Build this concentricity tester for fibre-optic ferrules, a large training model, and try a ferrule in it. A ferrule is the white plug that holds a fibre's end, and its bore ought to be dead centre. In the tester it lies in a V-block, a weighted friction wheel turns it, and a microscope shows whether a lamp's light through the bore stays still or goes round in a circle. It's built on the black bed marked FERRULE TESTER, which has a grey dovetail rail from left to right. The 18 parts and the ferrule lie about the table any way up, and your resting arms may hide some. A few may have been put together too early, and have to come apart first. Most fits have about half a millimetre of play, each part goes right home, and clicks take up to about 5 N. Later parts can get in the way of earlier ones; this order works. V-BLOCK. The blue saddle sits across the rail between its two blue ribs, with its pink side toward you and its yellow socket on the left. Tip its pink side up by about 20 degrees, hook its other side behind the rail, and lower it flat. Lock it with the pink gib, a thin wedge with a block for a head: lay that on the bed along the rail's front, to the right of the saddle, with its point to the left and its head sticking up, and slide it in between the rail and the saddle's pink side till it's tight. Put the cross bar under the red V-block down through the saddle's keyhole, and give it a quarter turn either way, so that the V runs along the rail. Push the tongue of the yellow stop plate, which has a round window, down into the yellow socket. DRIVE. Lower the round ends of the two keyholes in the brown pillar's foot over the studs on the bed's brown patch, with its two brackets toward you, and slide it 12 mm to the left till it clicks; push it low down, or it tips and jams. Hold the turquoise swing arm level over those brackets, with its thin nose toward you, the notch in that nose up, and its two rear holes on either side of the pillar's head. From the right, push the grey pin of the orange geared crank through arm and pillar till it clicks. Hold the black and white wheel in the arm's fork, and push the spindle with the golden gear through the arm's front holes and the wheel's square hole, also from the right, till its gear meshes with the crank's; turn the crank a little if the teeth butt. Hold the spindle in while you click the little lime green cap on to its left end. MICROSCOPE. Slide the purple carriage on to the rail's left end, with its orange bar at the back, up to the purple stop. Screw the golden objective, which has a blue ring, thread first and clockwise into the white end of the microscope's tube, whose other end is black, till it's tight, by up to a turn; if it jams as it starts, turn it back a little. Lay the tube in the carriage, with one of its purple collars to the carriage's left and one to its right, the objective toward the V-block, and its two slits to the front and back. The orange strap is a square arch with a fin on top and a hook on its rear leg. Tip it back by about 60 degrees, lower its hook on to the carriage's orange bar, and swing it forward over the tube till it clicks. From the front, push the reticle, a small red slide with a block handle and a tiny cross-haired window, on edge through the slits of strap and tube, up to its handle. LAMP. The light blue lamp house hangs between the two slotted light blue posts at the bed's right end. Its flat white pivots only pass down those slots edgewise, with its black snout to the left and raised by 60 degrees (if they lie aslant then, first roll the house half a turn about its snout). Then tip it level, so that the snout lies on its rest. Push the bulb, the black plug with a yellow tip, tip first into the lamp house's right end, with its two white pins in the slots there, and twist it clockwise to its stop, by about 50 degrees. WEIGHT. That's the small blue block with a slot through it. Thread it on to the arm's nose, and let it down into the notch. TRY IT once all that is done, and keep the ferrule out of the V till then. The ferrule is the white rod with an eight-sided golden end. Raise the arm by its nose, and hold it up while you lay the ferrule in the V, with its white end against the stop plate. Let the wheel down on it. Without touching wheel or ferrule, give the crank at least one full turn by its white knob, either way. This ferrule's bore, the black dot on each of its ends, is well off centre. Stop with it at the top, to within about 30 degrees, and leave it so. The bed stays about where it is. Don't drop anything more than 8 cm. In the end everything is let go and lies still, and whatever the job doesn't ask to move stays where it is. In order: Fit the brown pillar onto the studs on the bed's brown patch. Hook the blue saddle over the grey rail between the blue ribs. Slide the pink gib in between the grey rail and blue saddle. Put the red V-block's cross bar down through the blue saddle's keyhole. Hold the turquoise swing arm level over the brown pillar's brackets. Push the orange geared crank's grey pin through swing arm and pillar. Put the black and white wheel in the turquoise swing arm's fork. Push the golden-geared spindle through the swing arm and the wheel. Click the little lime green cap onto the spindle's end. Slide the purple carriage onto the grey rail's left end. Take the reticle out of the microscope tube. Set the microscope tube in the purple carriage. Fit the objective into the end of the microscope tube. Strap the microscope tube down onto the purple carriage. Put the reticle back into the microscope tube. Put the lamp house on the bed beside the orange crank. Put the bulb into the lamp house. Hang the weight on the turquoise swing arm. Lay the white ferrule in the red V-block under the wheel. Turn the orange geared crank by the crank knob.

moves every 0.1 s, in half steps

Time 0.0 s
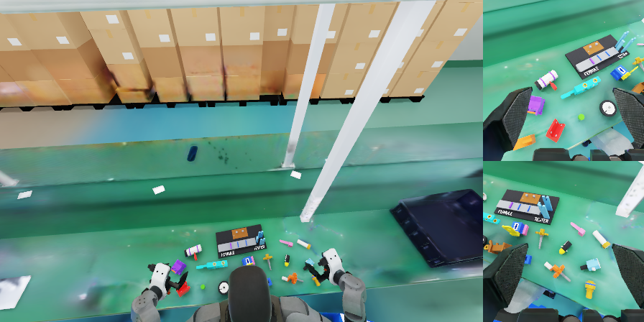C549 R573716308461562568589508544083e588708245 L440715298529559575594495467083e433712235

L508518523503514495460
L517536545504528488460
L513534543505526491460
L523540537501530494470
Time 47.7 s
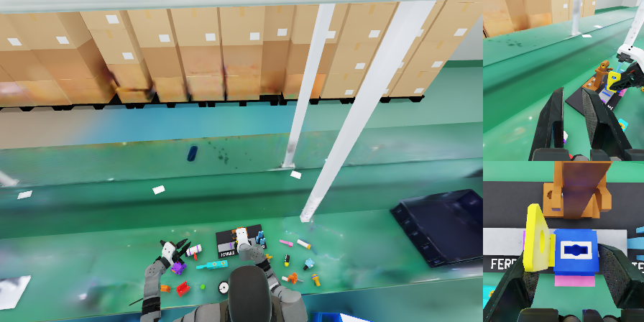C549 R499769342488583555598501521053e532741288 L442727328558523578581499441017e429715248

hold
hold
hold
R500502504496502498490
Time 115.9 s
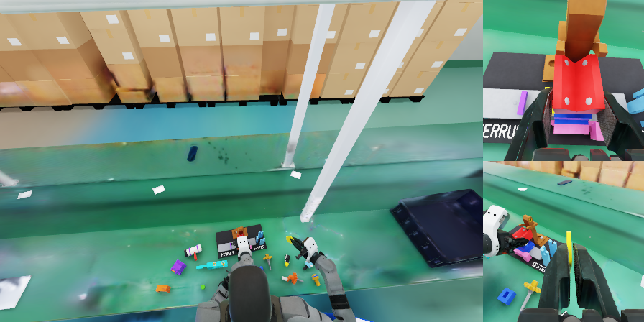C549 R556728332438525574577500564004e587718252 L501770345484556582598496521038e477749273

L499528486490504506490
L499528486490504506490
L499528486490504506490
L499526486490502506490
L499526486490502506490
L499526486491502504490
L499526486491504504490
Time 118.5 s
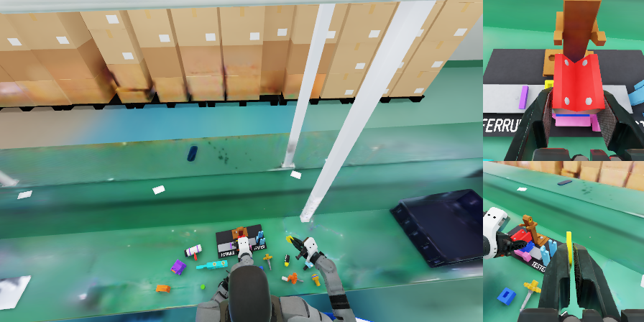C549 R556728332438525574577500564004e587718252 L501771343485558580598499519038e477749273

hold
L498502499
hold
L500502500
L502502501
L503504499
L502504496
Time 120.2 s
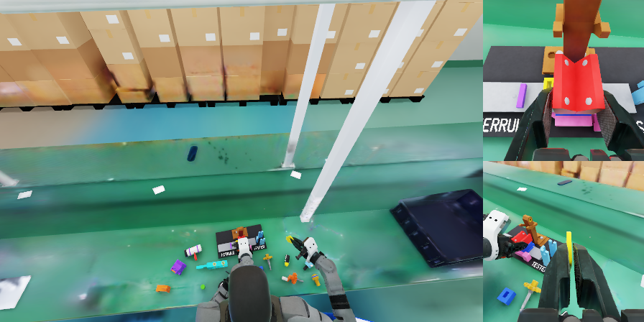C549 R556728332438525574577500564004e587718252 L501772343485558580598499520038e477749272

L499510497
L499510497
L500510496
L500510496
L500510496
L500510496
L500510496
L499510497
L500504500497516501490
L500500500500530500490
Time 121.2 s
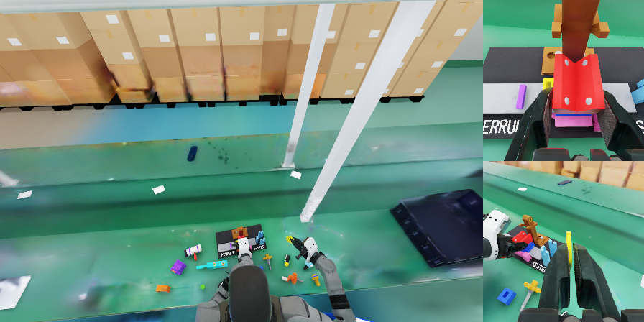C549 R556728332438525574577500564004e587718252 L501772343488558581599499515038e475749272

L505500498500542500490
L505500498500544500490
L504502500498544499490
L507502499496546498490
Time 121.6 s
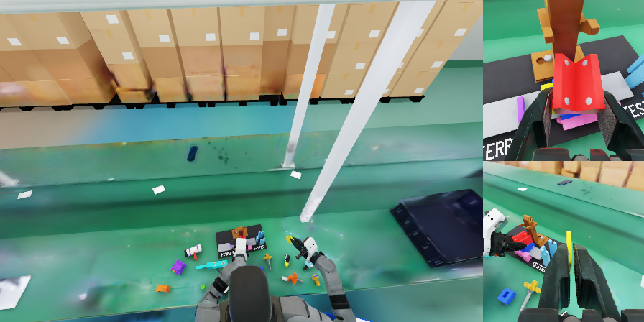C549 R556728332438525574577500564004e587718252 L501772343509557582599500490038e465748273

L505504498496544498490
L504504500498544499490
L504504500498544499490
L504504500496544498490
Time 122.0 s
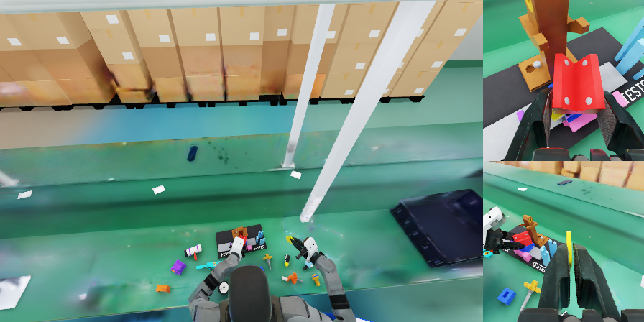C549 R556728332438525574577500564004e587718252 L501773343530557576593500464038e456744276

L505504498496544498490
L504504497496544498490
L503504499498544499490
L503506499497544501490
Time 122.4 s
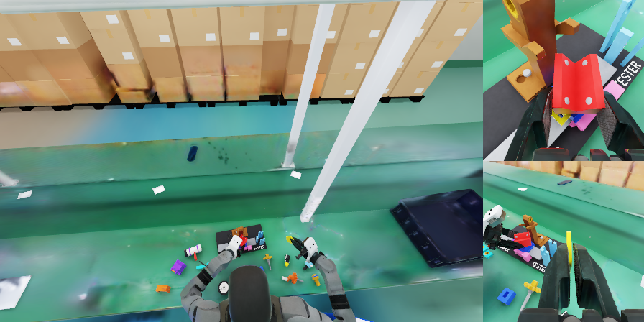C549 R556728332438525574577500564004e587718252 L502773343549558565580499440038e450739279

L503506499497542501490
L500506500497542501490
L499504502500542500490
L499504502500542500490
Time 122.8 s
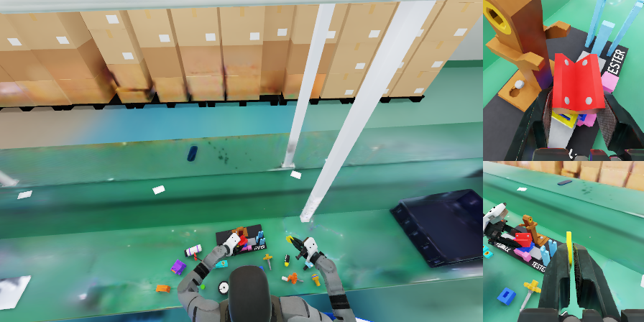C549 R556728332438525574577500564004e587718252 L502773343565558550562499421038e447734283

L499504502499540502490
L499504502497540501490
L499504502497540501490
L499506502500540500490
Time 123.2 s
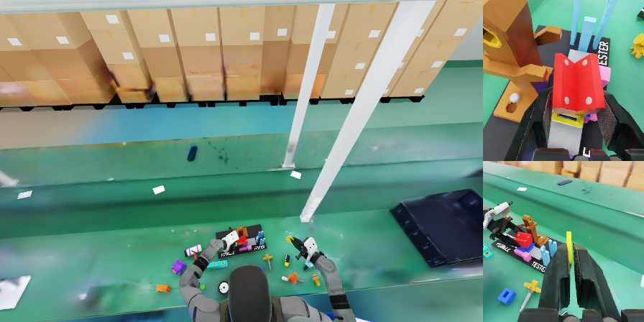C549 R556728332438525574577500564004e587718252 L502772342575558531539498408038e449731288

L500504500500540500490
L500504500500540500490
L499504502499526502490
L499504502500512500490
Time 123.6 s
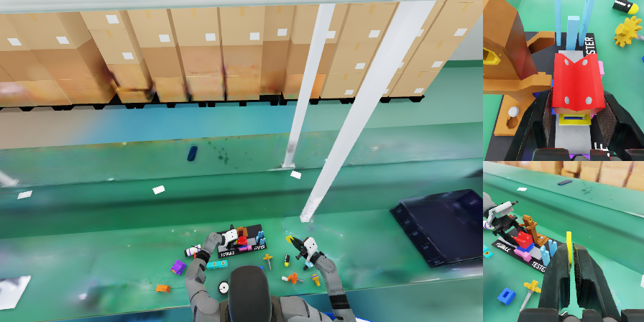C549 R556728332438525574577500564004e587718252 L502773342581557515519498402038e454730293

hold
L498502504
L500502504
L500502504
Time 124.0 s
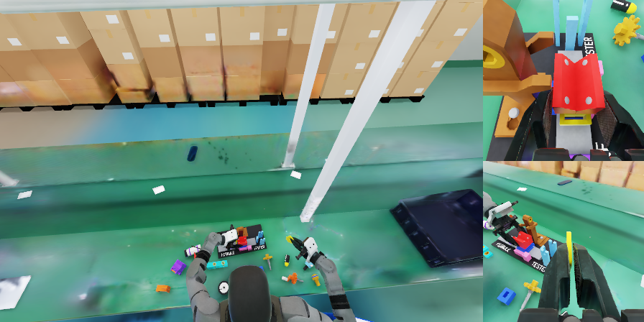C549 R556728332438525574577500564004e587718252 L502773342581557514518499402038e455730294

L500502504
hold
L499502502
L498500499500500500490
L500500500500500500514
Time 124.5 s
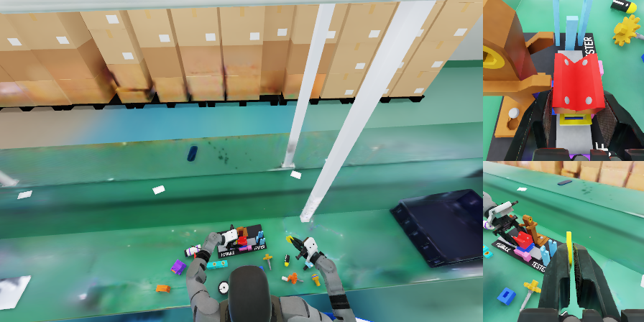C549 R556728332438525574577500564004e587718252 L502773342581557514518499402038e455730294

L502500501500500500508
L502500501500500500506
L499492506
L499492506
L497492505
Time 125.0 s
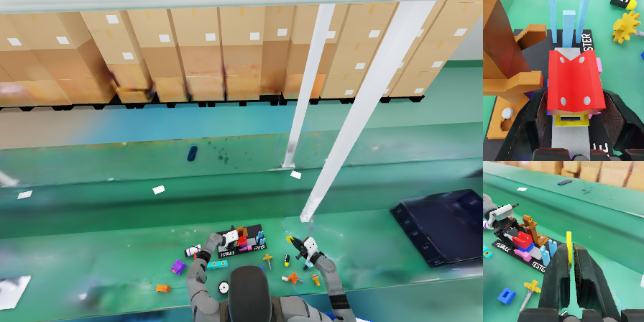C549 R556728332438525574577500564004e587718252 L502774341580558513518498402046e455730294

L497492505
L499492506
L499494506
L500494504
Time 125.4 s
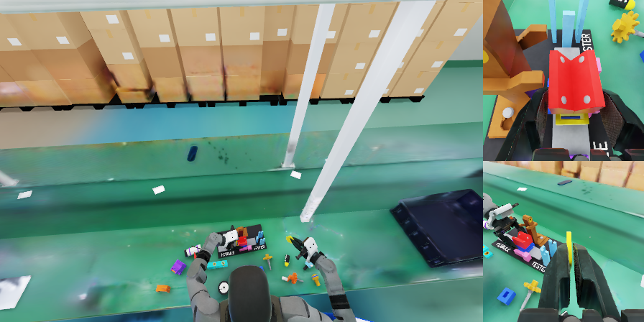C549 R556728332438525574577500564004e587718252 L502774341580558512517498401046e455730294

L500496504
L500496504
L500498504
hold
R487512502494510511497 L488492501
